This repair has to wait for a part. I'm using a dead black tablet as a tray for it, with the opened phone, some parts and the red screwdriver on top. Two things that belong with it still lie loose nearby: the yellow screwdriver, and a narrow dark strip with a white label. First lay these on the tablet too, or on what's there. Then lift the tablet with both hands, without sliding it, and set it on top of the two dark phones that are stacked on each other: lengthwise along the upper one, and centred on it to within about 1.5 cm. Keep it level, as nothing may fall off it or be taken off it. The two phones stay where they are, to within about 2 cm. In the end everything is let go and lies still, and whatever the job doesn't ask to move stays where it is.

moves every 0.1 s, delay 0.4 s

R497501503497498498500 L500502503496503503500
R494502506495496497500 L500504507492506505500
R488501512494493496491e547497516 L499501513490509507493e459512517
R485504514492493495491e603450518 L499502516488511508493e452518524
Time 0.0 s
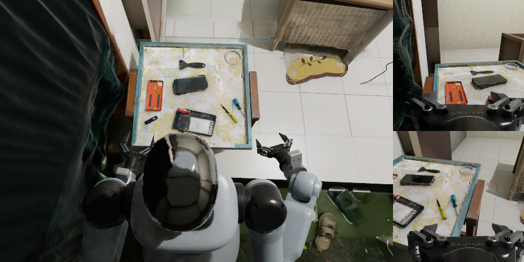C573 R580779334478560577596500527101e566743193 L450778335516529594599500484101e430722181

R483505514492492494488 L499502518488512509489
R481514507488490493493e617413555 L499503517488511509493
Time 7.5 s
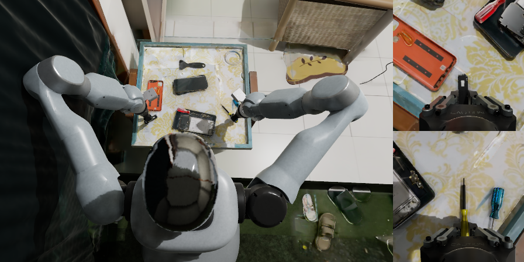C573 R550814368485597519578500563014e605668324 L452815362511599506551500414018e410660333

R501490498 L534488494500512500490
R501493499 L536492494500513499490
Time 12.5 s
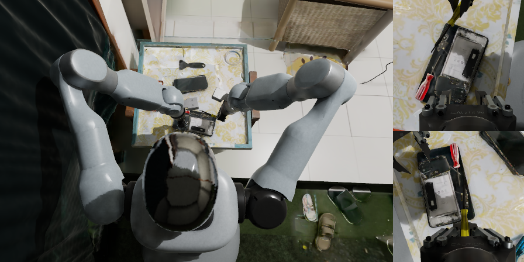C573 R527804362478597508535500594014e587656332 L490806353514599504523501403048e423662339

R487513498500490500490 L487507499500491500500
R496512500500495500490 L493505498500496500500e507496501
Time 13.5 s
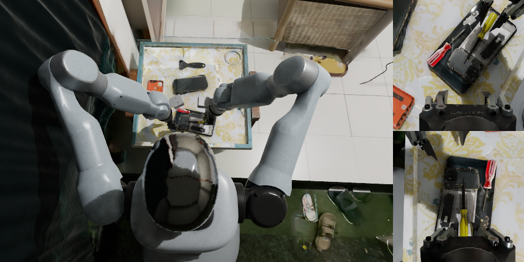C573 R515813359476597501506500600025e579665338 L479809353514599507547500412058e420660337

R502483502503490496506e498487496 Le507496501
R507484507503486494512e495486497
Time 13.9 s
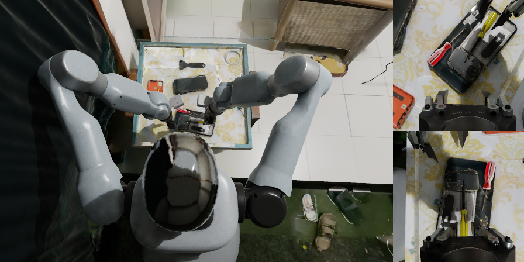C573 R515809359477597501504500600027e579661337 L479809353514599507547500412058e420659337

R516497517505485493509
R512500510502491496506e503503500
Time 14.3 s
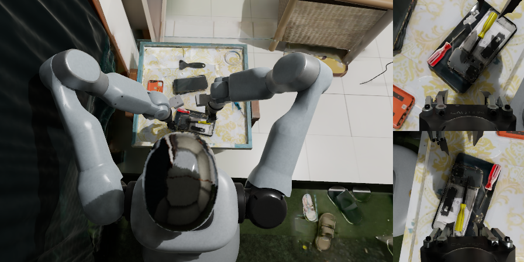C573 R520804363487599501480496598040e574655337 L479809353514599508547500412058e421659337

R506505506501493497506
R507504506501494497500
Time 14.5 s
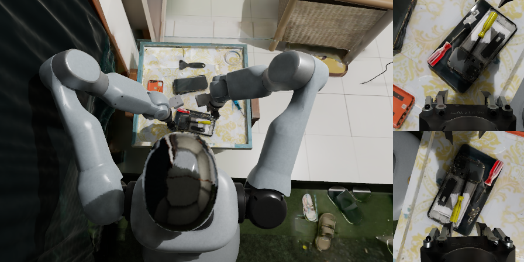C573 R523804365491600502471495596045e574655337 L479809353514599507547500412058e421659337

R504504504501496498500e505507501
R503504503501497498505e509510502
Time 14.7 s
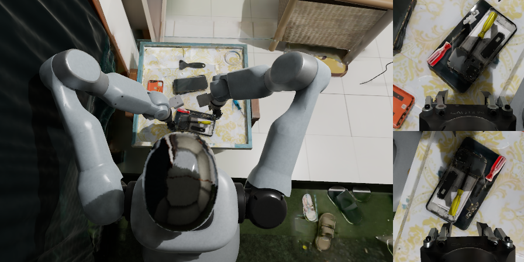C573 R524805366493600503465495594051e574656337 L479809353514599507547500412058e421659338

R501505502501497499505
R500505502501496499500
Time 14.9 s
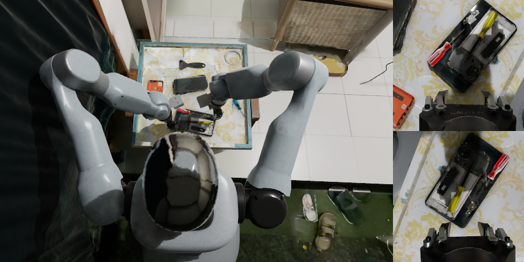C573 R526806367496600504460495592053e573657338 L479809353514599507547500412058e421658338

R501506502501495498500
R502506502501496498500e503509502
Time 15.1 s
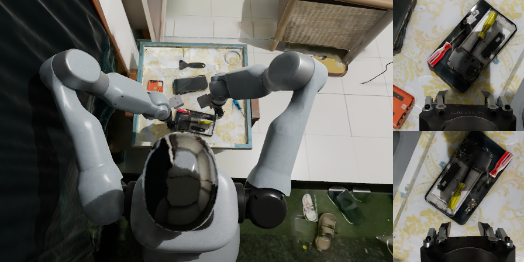C573 R527806368497600504459495591054e574658338 L479809353514599507547500412058e421658338

R501504501e507509501
hold
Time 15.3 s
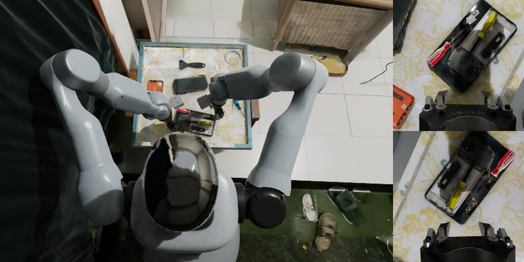C573 R527807368498600505455495589057e574659338 L479809353514599507547500412058e421658338

hold
hold
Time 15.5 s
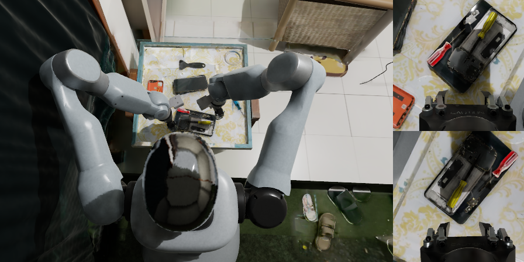C573 R527808368499600505452495588057e574660339 L479809353514599507547500412058e421658338

hold
hold
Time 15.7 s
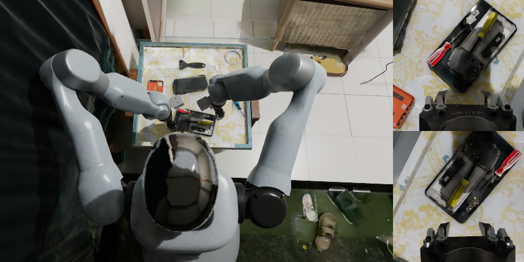C573 R527809368499600505453495588057e575661339 L479809353514599507547500412058e421658338

hold
R502512499 L501512501
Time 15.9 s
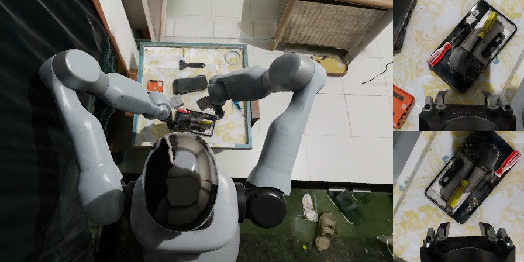C573 R527809368499600505453495588057e575661339 L479809353514599507547500412058e422659338

R503522497 L502521501
R504522495499501500500 L500521501500501500500
R502515498e506517503 L499514503
R501512501e507516502 L499512502
R499509499500501500495 L500510500500500501495e495513502
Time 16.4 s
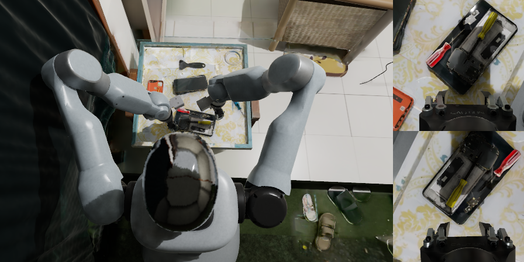C573 R527813368498600505453494588057e575664340 L480813353514599507547499412058e422661339

R499506499500500500495 L499507501500500501495e494511501
R498503500500500500482 L502503502500500499482
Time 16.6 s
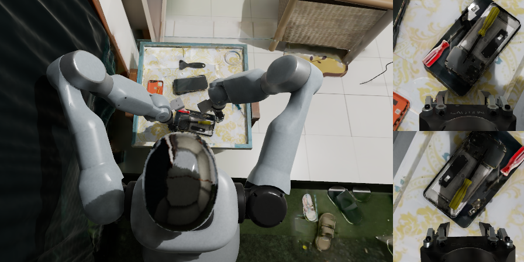C573 R528817368499600505453495588057e576668340 L480817353515599507546500411058e423665340

R498504500500500500484 L501502502500500499484
R494503498500499501480 L505500501501499499481
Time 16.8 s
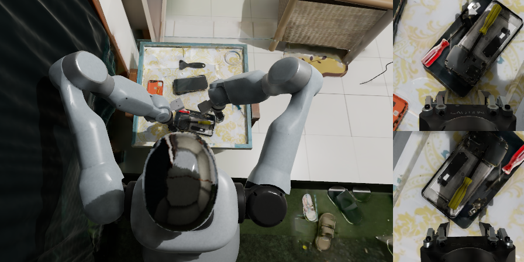C573 R528818367499600505454495589056e576669341 L479818353514599507546500411057e423666341

R491502499501498502487e505506500 L508499500501499499489
R490502497500497503491e506507500 L510499500500500498493
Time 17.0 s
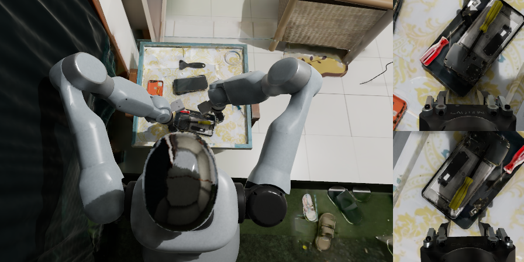C573 R529818367499600504454496589050e576670341 L480819353514599507546500411050e422668341

R489502496500498503491 L511499500500500497494
R488502495500498503481 L513498500501500497484
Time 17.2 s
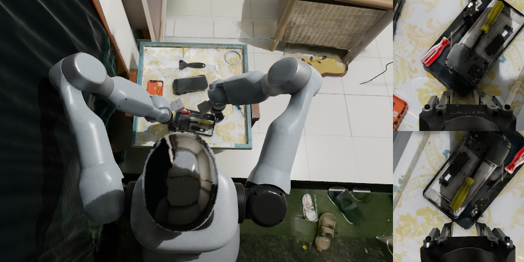C573 R529818367500600504454496589039e577670341 L479819354514599508547501412038e422668341

R486502494499498503481 L514497501501500497484
R484502493499498503482 L516496502501500496484
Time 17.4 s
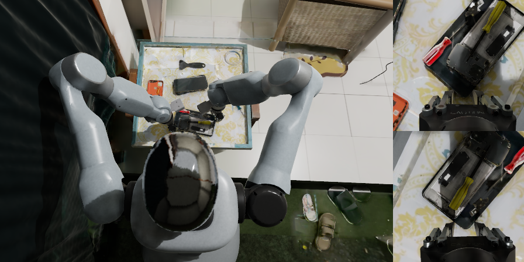C573 R529818367499600505453496588039e578671340 L479819354513599508547501412038e422668341

R482501493499497504490 L518496502501500496490e496505500
R483501493499497504490 L517496502501500496490e496505500
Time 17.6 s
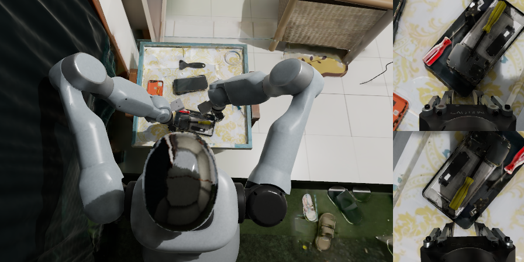C573 R529818367499600505453495588039e578671340 L479819354513599508547501412038e422668341

R483502493499497504490 L517496502501500496490
R483502493499498504490 L517496502501501496490
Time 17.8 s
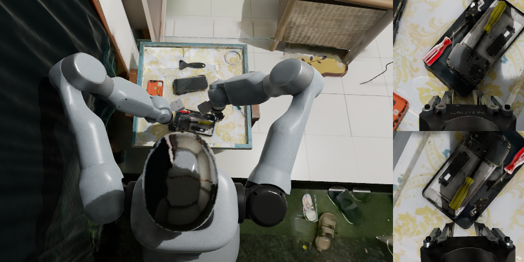C573 R529818367499600505453496588039e578671340 L479819354513599508548501412037e421668341

R483501493499498504490 L517496502501501496490
R483501493499498504490 L517496502501501496490
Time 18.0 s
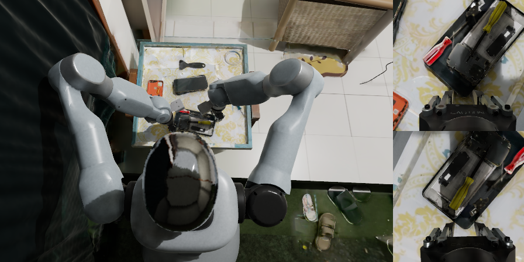C573 R529818367499600505452495588039e578671340 L479819354513599509548501412037e421669340

R483502493499498504490 L517496502501501496490
R483502493499498504490 L517496502501501496490
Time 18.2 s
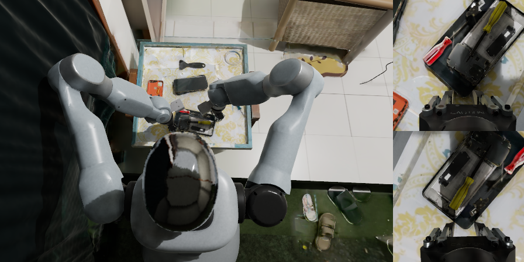C573 R528818367499600505452495588039e578671340 L479819354513599509548501412037e420668340

R483501493499498504490 L517496502501501496490
R483496495499498504490 L517491504501501496490
R483491497499498504490 L517486506501501496490
R483484497499498504490 L517480506501501496490
R484479497500498503490 L517477506501501496490
R483478499500497503490 L517475507501500496490
R482477502499496503490e505490496 L516474509502499496490
R480481510499495504490e502496498 L515479516502498496490
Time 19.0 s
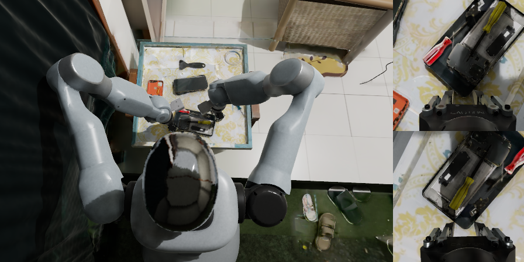C573 R528816368499600505452496588039e579669340 L479816354513599508548501412037e420667340

R478487517499495504490 L514484521502497496490
R477492526500493504490 L514488528502495496490e507494501
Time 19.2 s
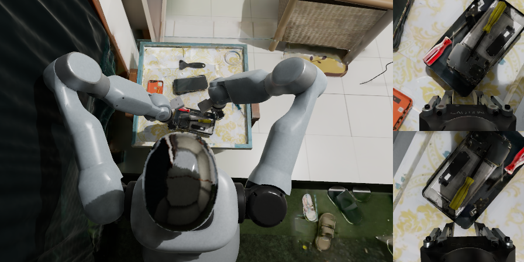C573 R529812368500600505452496588038e579667339 L479813354513599508548500413037e419664339

R475495532500492504490 L513490534502494496490e509495502
R478497519500495504490 L514492525502497497490
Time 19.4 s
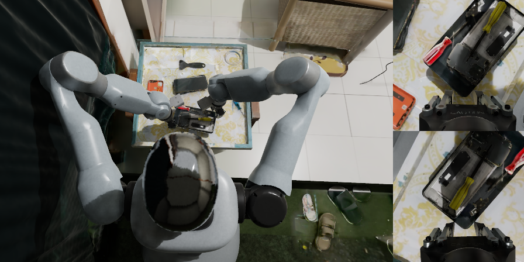C573 R528809370500600504450496586038e579666339 L479810355513599508550500413037e418662338

R476498518500495504490e495513505 L513493525503497497490
R475499523499492504490e492518506 L514493528502496497490
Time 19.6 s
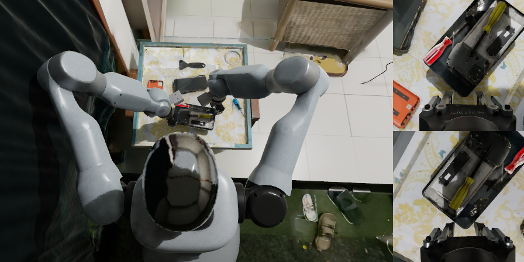C573 R527808376499600504447496585038e578666339 L479808359513599508554500416037e419661337

R475498523499493504490 L514493529502496496490
R475498524499493503490 L515492530502495496490
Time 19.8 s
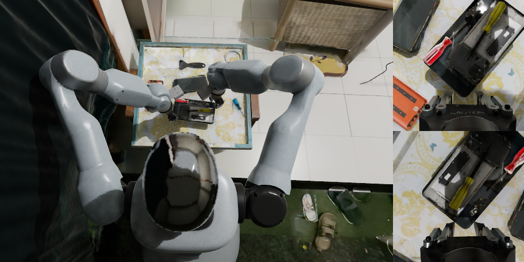C573 R527807382499600505445495583037e576667340 L479808364513599509556500417037e420660338

R473499527499492503490 L514492532502494496490
R474499526499493504490e488522505 L515492533503495496490
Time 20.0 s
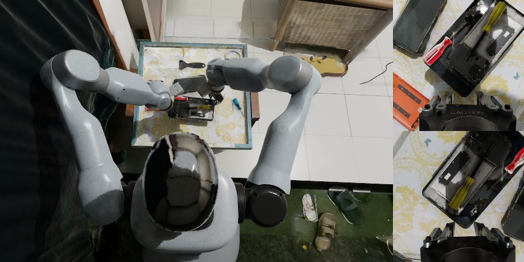C573 R526808387498600504441496581037e575670341 L478808367512599510559501419037e421661338

R475499525499493504490e490525505 L515492533503495496490e511500504
R473501526498493504490 L515492534502495497490e513501505
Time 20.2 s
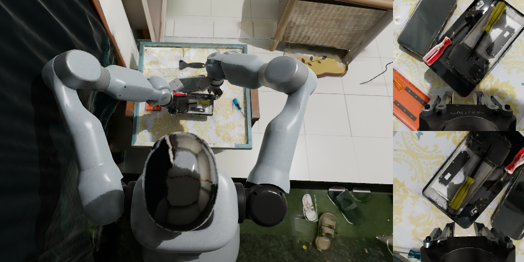C573 R524808395499600504437496577037e571673343 L478808372512599510563500422037e421662339

R473500522499494504490 L513492532503496497490
R473500520500494504490 L513492530503496497490
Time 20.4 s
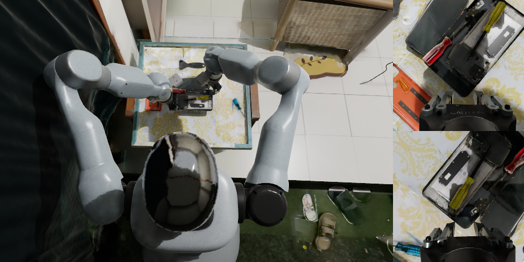C573 R523807400499600505434496575037e570676344 L478808376512599511566500425037e422662339

R475501516499494504490e483523502 L516492527502496496490
R475501514499495504490e484525501 L515491526503497496490
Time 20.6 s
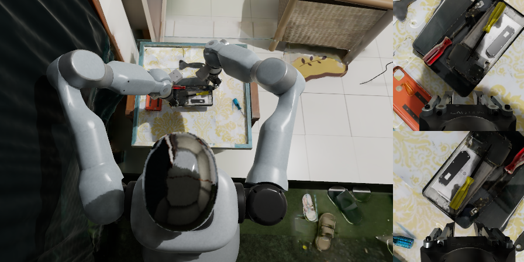C573 R523808406499600503431497573036e567681345 L478808381511599511568500427037e424663340

R476501506498497504490 L515492520503498496490
R477502503498496503490 L516493517502498497490
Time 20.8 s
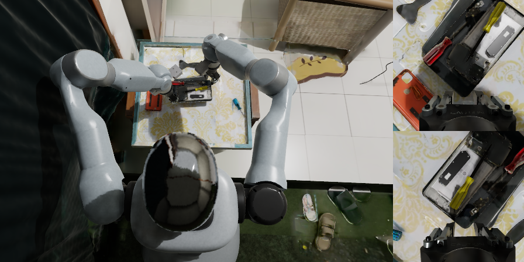C573 R521808412498600504429496570036e563684345 L478808385511599512571501429037e425664341

R477503503499496504490 L516494517502498497490e511499503
R477503502499496504490 L516494517503499497490e510499503
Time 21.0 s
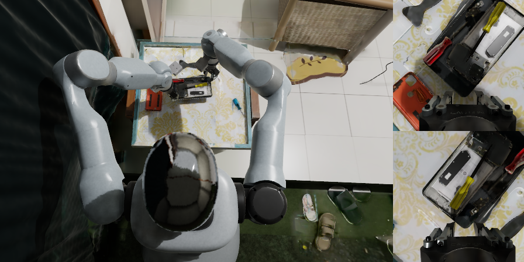C573 R521808417498600504427495568036e561688346 L477808388511599512573501431036e426665341

R476502500499496504490 L514494516503499497490
R476502499499497503490e490514499 L514493515502499496490
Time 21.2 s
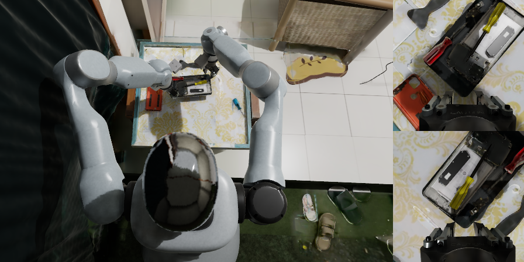C573 R520808419498600504426496568036e559691346 L477808390510599512574500433036e427665341

R476502496498497504490e492513499 L514494513502500497490
R475504494498497505490 L513494512502500497490
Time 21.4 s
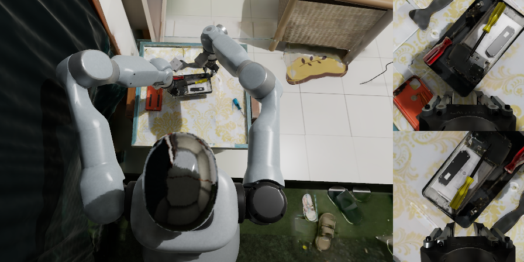C573 R520808421498600504426496567035e557693346 L478808391510599512575501433036e428665342

R476503495498497504490 L514495512502500497490
R475504496498497504490 L513496512502499497490
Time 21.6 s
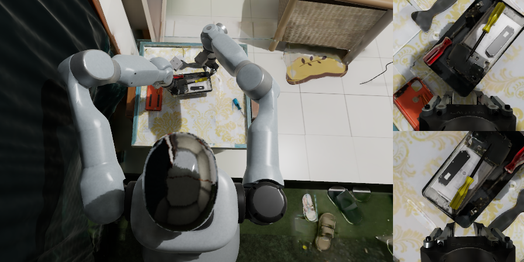C573 R520808423499600505425496566035e556695346 L478808393511599513575500434036e429666342

R476504495498497504490 L514495512503499497490
R477502493498497504490 L514494510503500497490
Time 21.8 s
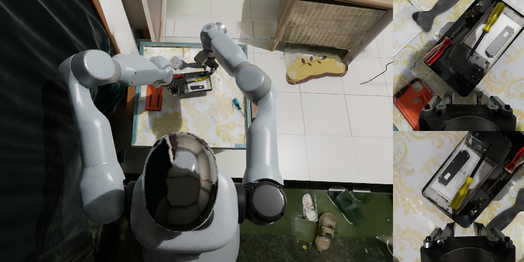C573 R520809424498600504425496566035e555697346 L478809393510599512575500434036e429666342

R478501492499498504490 L515493510503501497490
R478502491499498504490 L515493509502501497490
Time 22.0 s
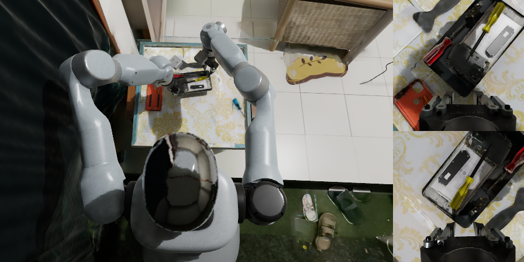C573 R520809424498600504424496565035e553698346 L478809394510599512576500435036e429667342

R478501491498497504490 L515493509502500497490
R477501491498497504490 L515493509502500497490
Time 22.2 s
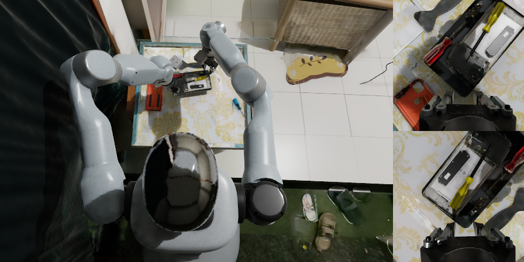C573 R520809425498600504424496565035e552699346 L478810394510599513576501435036e429667342

R477501491498498504490 L514493509502500497490
R477502490498498504490 L514493509503501497490
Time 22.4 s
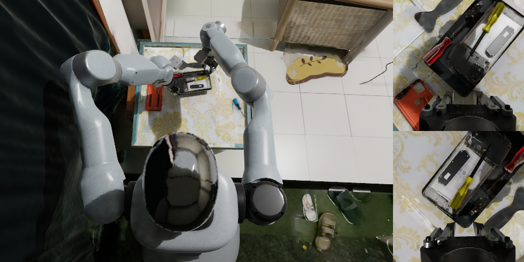C573 R520810425498600505424495565035e552699346 L478810394510599513576501435036e429667342

R477502490498498504490 L514493509503501497490
R477505489498499504490 L513496509502502496490
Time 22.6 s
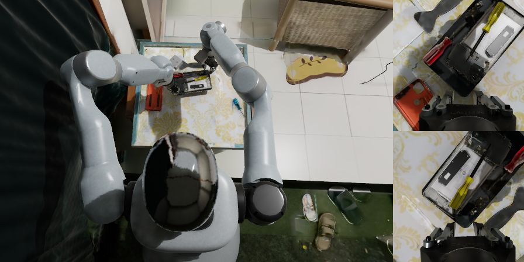C573 R520809425498600504424496565035e552699346 L478810394510599512576500435036e429667342

R477507488498500504490 L512499509502503496490
R477506488498499504490 L512499508502501497490
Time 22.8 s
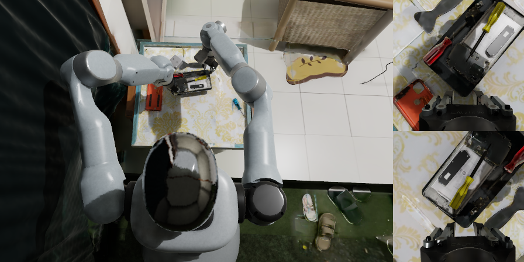C573 R520809425498600504424496565034e552699346 L478810394510599513576501435036e430667342

R476506489499498504490 L513498508502500497490
R477506490499498504490 L514498509503501497490
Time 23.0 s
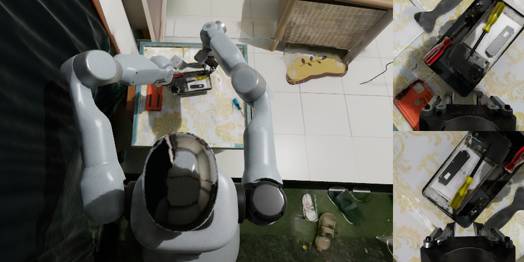C573 R520810425498600504425496566034e552699346 L478810395510599513575501434036e429667343

R478507489498498504490 L514499509503501497490
R478506490498498504490 L515498509502501497490
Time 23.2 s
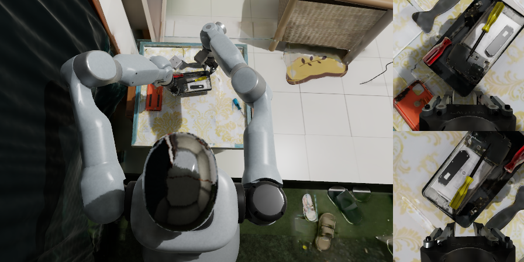C573 R520811425498600504426496567034e552699346 L477811394510599512575500434035e429668343

R477506490498498504490 L514498509502501497490
R476506491498497504490 L514498510503500497490
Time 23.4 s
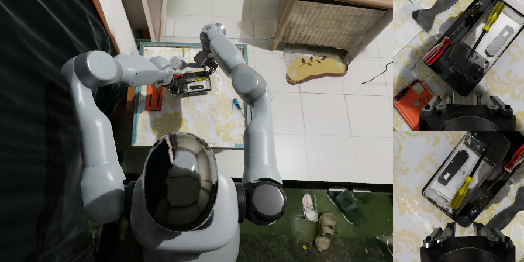C573 R519811425498600505426495567034e552700346 L477812394510599512575500434035e429669343

R476505490498497504490 L514497509503500497490
R477504490498497504490 L514495509502501497490
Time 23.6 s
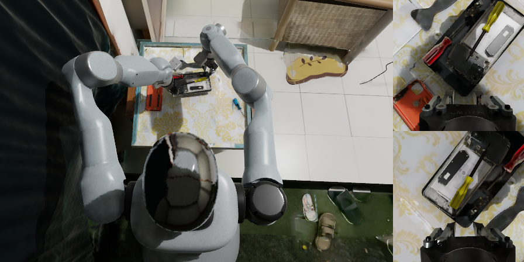C573 R520813424498600505426496567034e552700345 L477813394510599512574500433035e430669343

R477504489498498504490 L514494509502501497490
R477504489498498504490 L514494509502500497490
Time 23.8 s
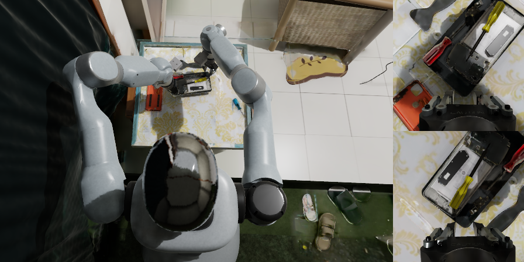C573 R520813424498600505426495567034e552701345 L477814394510599512575500433035e430670343

R477504489498498504490 L514494508502500497490
R477504489498497504490 L514494509503500497490
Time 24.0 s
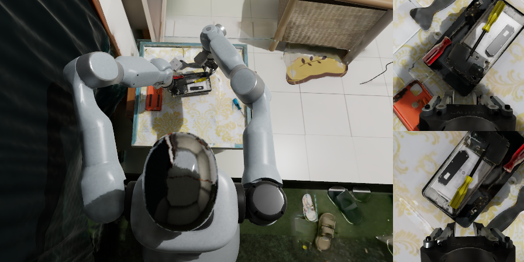C573 R520813425498600505426495567034e551701345 L477814394510599512574500433035e430670343

R477504489498497504490 L514494509503500497490
R477504489498497504490 L514494508502501497490
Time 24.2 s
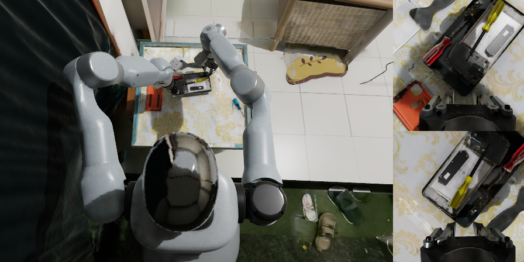C573 R520813425498600505426495567033e551701345 L477814395510599512574500433035e430670343

R477504489498497504490 L514494509502501497490
R477504489498497504490 L514494509502500497490
